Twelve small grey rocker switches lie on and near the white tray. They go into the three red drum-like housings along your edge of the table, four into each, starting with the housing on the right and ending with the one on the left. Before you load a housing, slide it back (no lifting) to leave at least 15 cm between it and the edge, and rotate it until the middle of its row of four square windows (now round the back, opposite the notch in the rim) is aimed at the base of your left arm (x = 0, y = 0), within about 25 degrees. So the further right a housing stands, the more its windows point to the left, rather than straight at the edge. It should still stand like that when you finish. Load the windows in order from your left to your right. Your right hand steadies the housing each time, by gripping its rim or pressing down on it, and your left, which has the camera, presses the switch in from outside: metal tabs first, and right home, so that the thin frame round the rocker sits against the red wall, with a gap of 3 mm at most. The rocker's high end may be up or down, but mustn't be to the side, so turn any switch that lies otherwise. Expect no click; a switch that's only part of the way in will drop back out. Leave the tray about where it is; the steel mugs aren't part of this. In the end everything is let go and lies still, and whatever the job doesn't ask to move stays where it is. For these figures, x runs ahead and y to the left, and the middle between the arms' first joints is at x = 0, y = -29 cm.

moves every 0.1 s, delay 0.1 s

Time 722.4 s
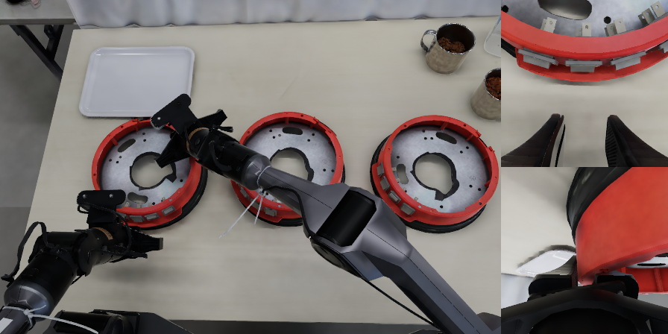C567 R449700353455571554423500436019 L431695297505595532600497495029

R501495497499499498507
R501495497499499498521
R500496495499499498517
R499494495500499499509
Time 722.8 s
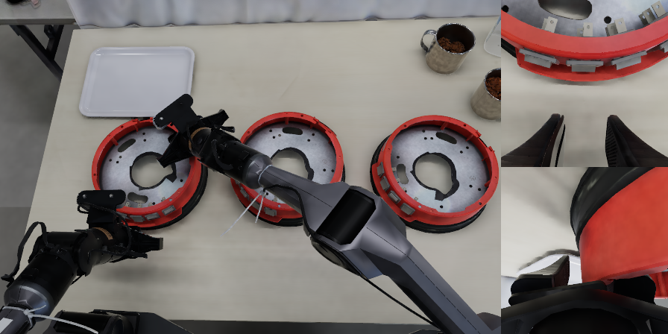C567 R451702354456573553423500436041 L431695297505595532600497495029

R496488496
R495485496
R495485496
R495486496
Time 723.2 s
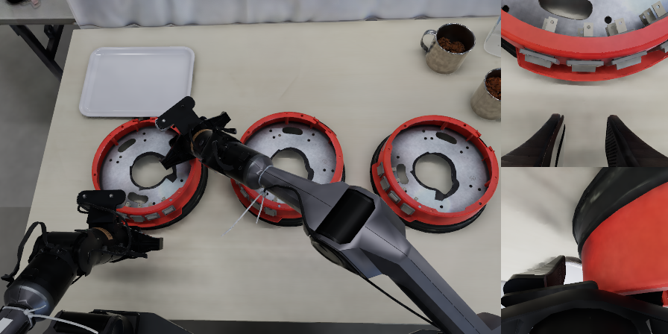C567 R451703354456573553423500436042 L431695297505595532600497495029

R497479497
R498473497
R500461496
R501451495
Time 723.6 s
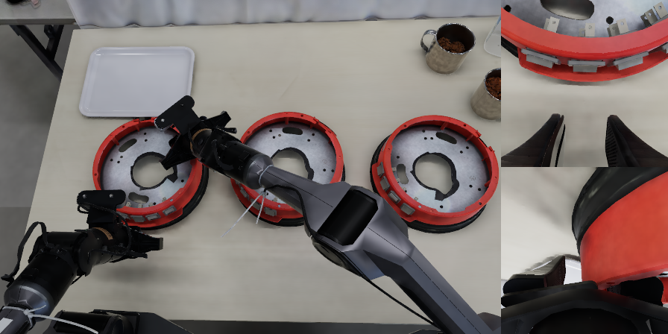C567 R452699352458574553423502436042 L431695297505595532600497495029

R503442491501500502508
R504438488501500502508
R504446487
R502457488
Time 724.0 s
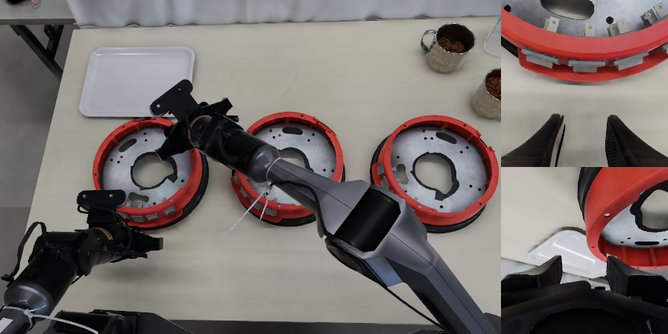C567 R455681350458573553423502437050 L431695297505595532600497495029

R500474492
R498487495
R496493497
R495493497
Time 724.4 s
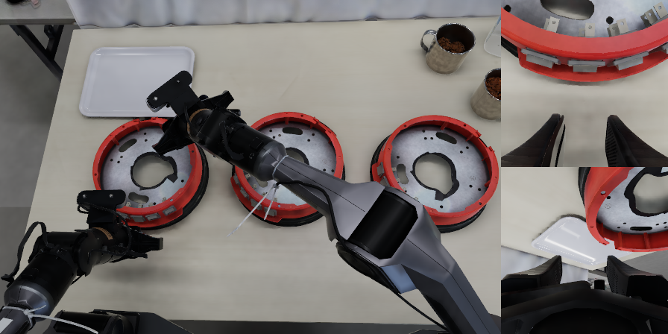C567 R456677349458574553423502437050 L431695297505595532600497495029

R495492497
R495492498
R495493499
R496494499
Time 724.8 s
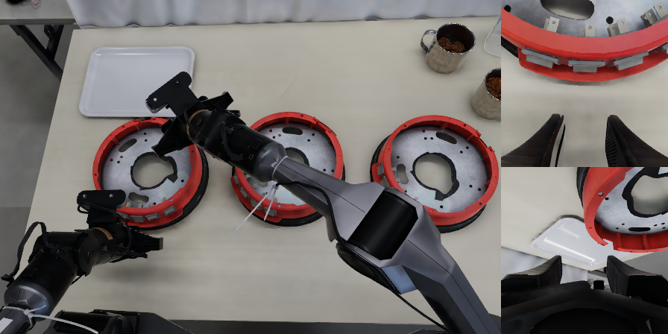C567 R455676348458574553423501436050 L431695297505595532600497495029

R497494500
R498495501
R499496501
R499497501
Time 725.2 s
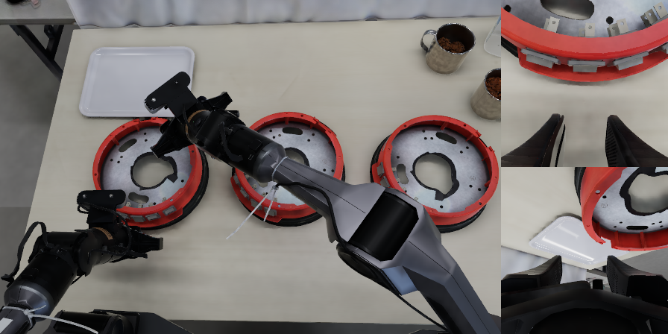C567 R455676348457573553423501436050 L431695297505595532600497495029

R499498501
hold
hold
hold
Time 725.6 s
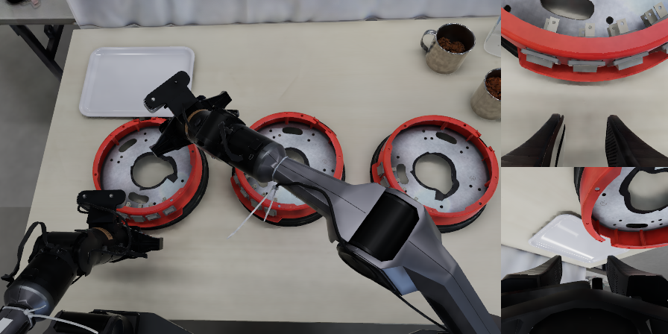C567 R454675348457573553423501436050 L431695297505595532600497495029

hold
hold
hold
hold
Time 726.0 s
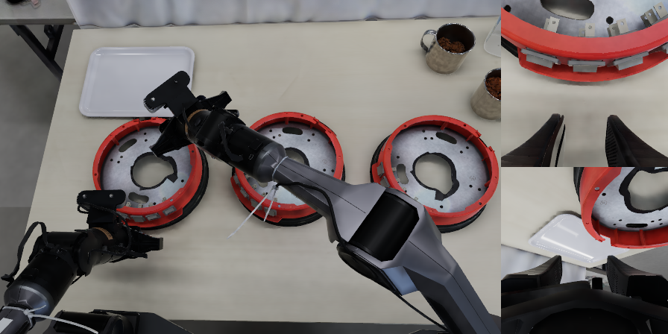C567 R454675348457573553423501436050 L431695297505595532600497495029

hold
hold
hold
hold
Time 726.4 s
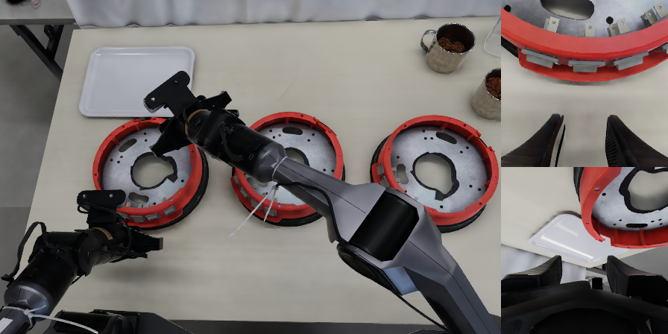C567 R454675348457573553423501436050 L431695297505595532600497495029

hold
hold
hold
hold
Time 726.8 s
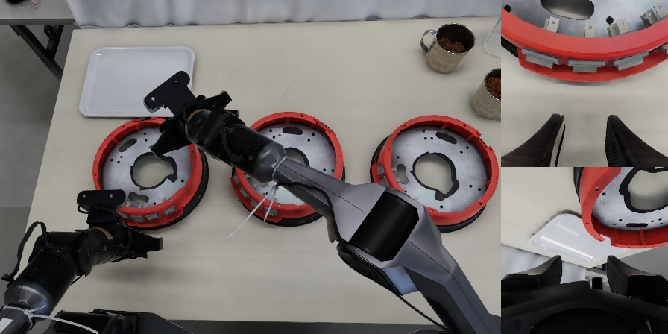C567 R454675348457573553423501436050 L431695297505595532600497495029

done
